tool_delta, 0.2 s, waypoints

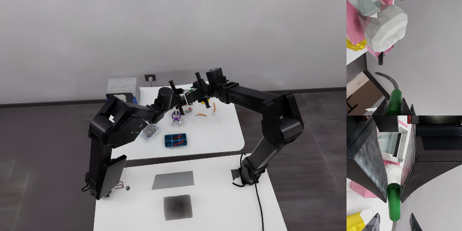R 85 760 529, -51 70 49, -32 -69 64, 29. L 55 771 525, 63 37 68, -31 -69 66, 12. Camera 931, -1 89 46, 100 2 0

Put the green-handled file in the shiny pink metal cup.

R500499515499500501499 L500500500500500500488
